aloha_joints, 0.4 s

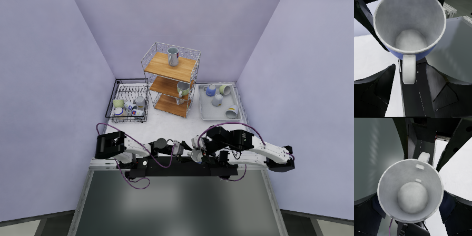R joints 73 42 58 -64 -22 -12, -3 -125 230, -17 70 -69, 98 11 -13, 85. L joints -80 81 22 63 22 3, 7 -89 187, -21 -98 3, -98 21 -6, 55. Camera -181 -1 956, 50 0 -87, -1 -100 -1
[-1.393, 1.413, 0.381, 1.102, 0.392, 0.053, 0.61, 1.266, 0.742, 1.015, -1.117, -0.386, -0.208, 0.93]

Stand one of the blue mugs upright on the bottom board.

[-1.390, 1.435, 0.384, 1.107, 0.392, 0.071, 0.61, 1.266, 0.742, 1.015, -1.117, -0.386, -0.208, 0.48]
